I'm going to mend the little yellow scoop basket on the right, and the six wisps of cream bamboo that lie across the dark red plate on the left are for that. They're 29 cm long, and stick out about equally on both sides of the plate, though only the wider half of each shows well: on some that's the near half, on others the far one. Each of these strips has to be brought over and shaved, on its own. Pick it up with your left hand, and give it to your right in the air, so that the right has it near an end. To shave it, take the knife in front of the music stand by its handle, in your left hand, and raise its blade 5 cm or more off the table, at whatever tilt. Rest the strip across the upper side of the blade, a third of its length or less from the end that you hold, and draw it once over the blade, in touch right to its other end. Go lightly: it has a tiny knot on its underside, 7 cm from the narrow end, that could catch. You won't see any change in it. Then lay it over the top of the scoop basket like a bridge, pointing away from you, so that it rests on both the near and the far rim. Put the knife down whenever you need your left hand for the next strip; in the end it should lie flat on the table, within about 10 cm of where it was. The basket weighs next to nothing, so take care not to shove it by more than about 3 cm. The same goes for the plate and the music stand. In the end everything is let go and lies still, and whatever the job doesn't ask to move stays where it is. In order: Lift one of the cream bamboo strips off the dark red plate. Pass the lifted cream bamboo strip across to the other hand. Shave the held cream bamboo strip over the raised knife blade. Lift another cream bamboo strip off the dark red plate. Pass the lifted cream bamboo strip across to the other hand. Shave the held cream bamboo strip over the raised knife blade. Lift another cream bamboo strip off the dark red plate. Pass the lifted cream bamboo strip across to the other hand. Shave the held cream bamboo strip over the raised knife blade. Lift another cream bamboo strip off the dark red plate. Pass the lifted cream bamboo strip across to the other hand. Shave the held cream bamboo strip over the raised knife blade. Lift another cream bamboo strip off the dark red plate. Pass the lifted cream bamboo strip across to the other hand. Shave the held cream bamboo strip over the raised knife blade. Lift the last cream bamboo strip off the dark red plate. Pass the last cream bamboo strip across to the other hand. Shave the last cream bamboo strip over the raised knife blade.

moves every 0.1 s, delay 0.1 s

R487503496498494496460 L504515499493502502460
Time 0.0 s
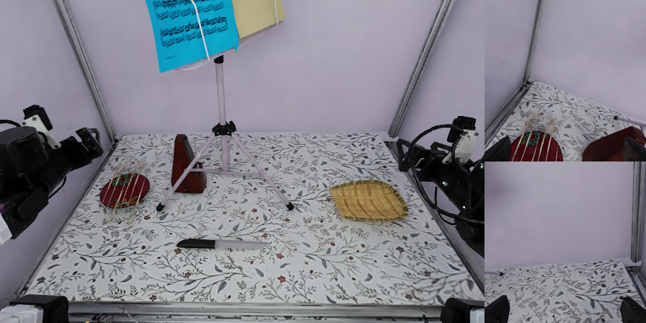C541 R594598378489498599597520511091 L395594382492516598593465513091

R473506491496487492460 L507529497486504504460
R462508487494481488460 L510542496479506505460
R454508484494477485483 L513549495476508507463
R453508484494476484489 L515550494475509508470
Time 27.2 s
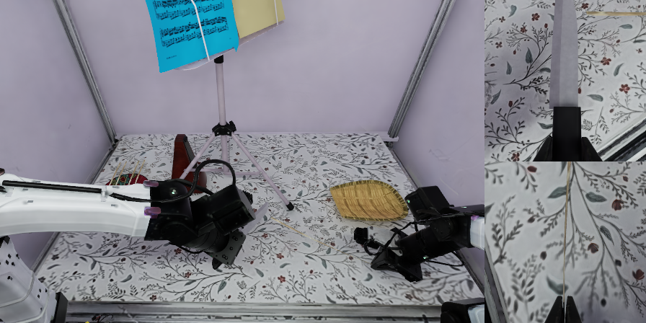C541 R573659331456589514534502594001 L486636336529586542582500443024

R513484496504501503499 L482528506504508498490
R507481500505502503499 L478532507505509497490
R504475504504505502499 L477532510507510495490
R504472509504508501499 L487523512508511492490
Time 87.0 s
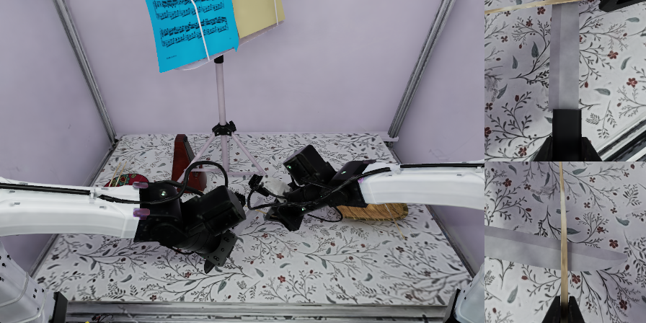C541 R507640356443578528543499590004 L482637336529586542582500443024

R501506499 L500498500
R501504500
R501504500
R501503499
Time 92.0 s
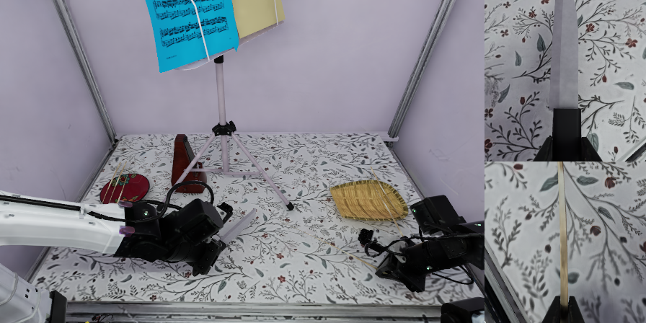C541 R572658328460589522554504584004 L474648338536582544577500437024

R498472518505509500496 L501514510506507494490
R498474516505509500496 L503511507505506495490
R498475516505508500496 L503510505504505496490
R498476516505507500496 L502510504503504497490
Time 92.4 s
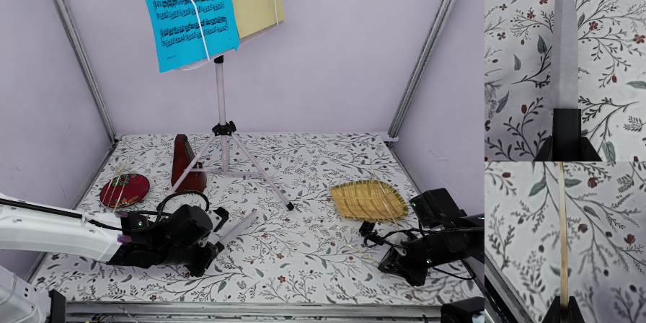C541 R573655330465591523562504578004 L474653341543578545573500432024

R497476517506506500496 L500512504502503498490
R497477516506506501496 L498514504
R496477516506506501496 L497516503
R496478516506505501496 L496517503501502500490
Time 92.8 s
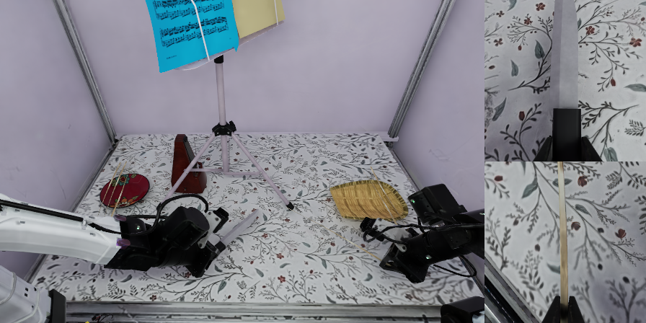C541 R574653330469592524566503575004 L474654341546576546572499430024

R495479516507503502496 L496516501
R495480515507502502496 L496515501
R494481515507501503496 L498512501
R494481515507501503496 L498511501
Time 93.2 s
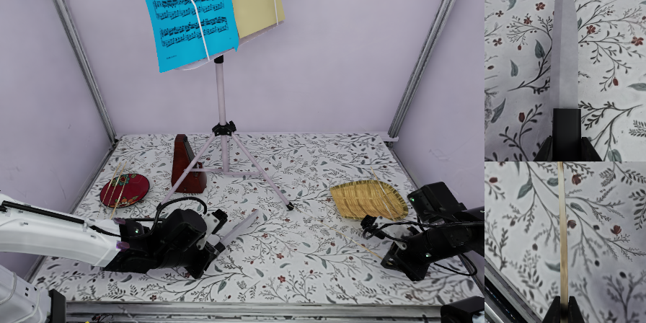C541 R574653330471593524568503573004 L474655342547575546571499430024

R493481515508500503496 L497512500499500503490
R494484514507500503496 L496513500499500503490
R495490509505500502496 L496512500499500503490
R497494507504500502496 L496507500
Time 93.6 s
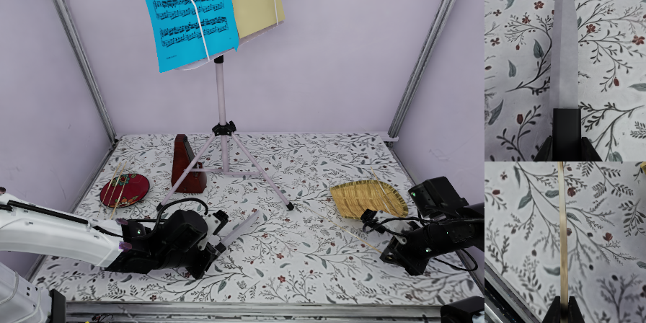C541 R573649333470591527569501573004 L474656342547576546571499430024

R497496505503500501496 L499502500
R498496504503500501496
R499498503
R500499502
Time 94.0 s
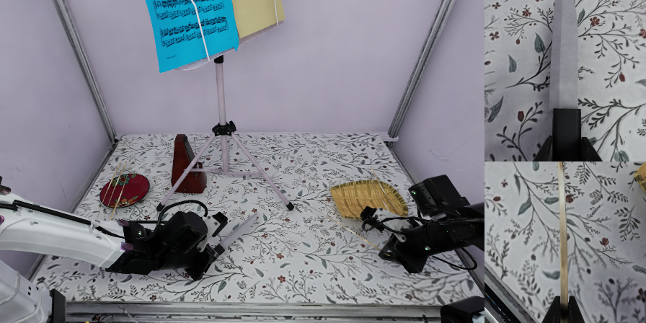C541 R573648334469590529569500572004 L473658342546576546571500430024

hold
hold
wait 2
R503501502499503500496 L500511500
R505501506499506500496 L500523500
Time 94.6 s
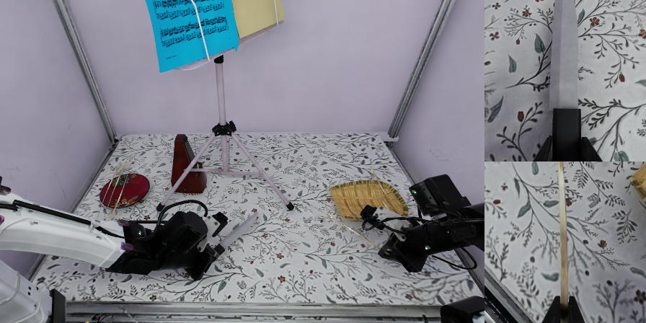C541 R572648334469590531569499572004 L473658342546576546571500430024

R508501509498510500496 L500524500
R510501513498513500496 L499519499
R512501514499514499496 L503504501501500498515
R512501515499514499496 L505498502501500497515
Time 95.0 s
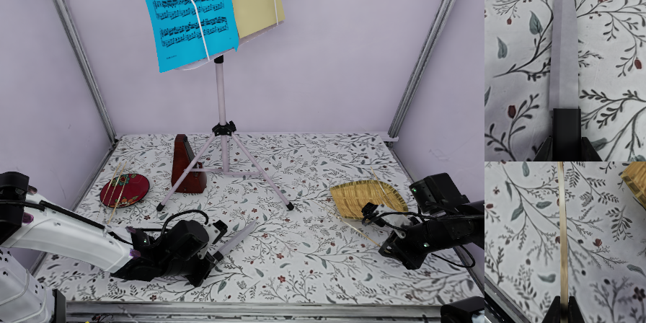C541 R574648336470590531574501568004 L472665342544578545571500430024

R512502515499515499496 L502500500500500499514
R513502515499515499496 L499503499
R513502515499515499496 L498502498
R514502515500515499496 L498501498
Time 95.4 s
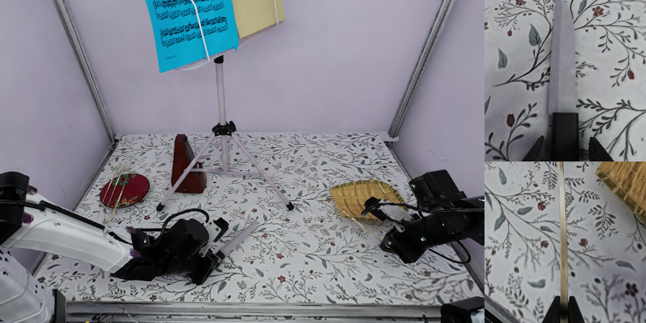C541 R576649340474591533581502558004 L474663342547575546571499430037

R512501514500514499496 L493487497498498502500
R512501513500513499496 L488473495497495502500
R511501512500512499496 L484459494497492502500
R509501510500509499496 L488462497498492501500
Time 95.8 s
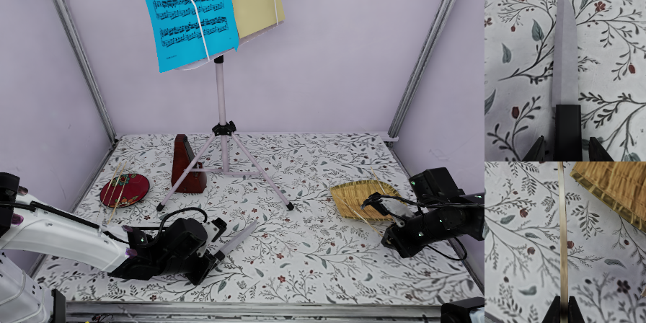C541 R578649343478591535587502549004 L472661342545577546572499430037

R509501509500509499496 L476477505496489502500
R509502509499509499496 L461497510494488506500
R511502510499510498496 L449504514493486507500
R509501509499509498496 L457503511494488505500
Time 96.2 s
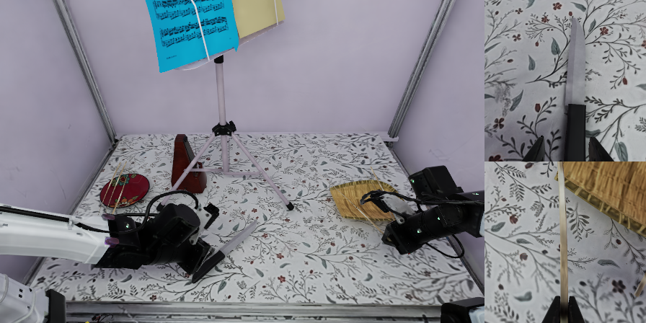C541 R580650345481591536590502542004 L466651346541576550578498438037

R509501509500509498496 L458506507493489504500
R510501509500509499496 L458509506493490504500
R511502509500510499496 L450510510492489505500
R510502508500509499496 L459508507493491504500
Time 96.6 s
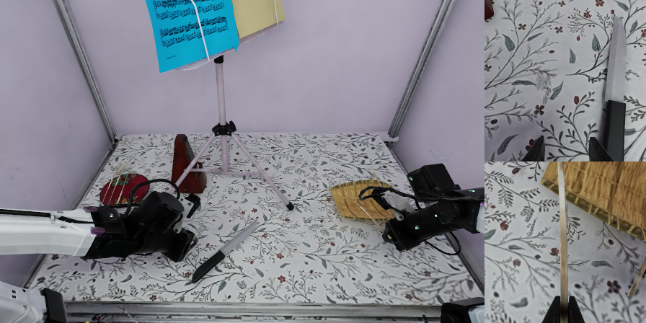C541 R581650347483592536593502538004 L456651350535578552585497447037

R509502508500509499496 L461507505493493504479
R509502509500509499496 L461508504493493504479
R510502510499510498496 L454509507492491505486
R510502509500509498496 L462508504493493504500
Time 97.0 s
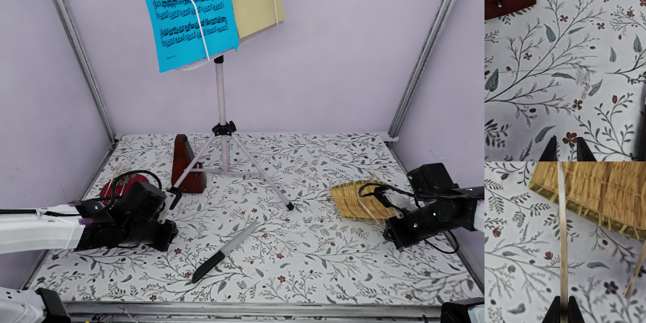C541 R582651349485592537595503532004 L445651355528580552590496457017

R510501509500509498496 L463508503493494504500
R511502508500509499496 L463508503493495504500
R512503509499510499496 L456507507492492504500
R511503508499509498496 L464507503493494503500
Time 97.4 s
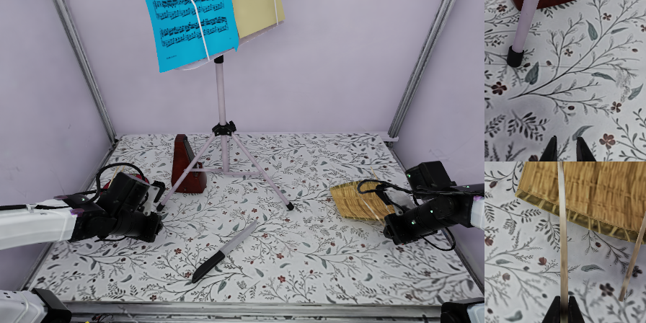C541 R583651351487592537597503526004 L433652360521582552594496467017

R510502508500509498496 L467506503493495503500
R510502508500509498496 L467504505493495502500
R510502509500510498496 L460504509493492502500
R510502508500509498496 L468503507494494502500
